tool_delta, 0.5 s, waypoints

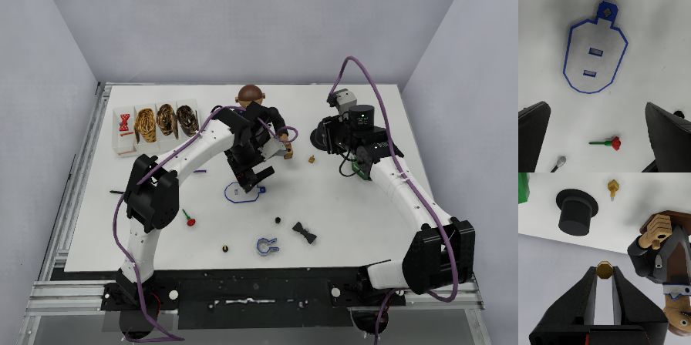R 221 773 562, -25 59 77, -93 7 -35, 17. L -25 864 483, 26 97 3, 42 -9 -91, 91. Camera 962, 2 87 50, 100 -3 0

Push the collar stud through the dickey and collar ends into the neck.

R500500500500500500483 L508505535504475528501
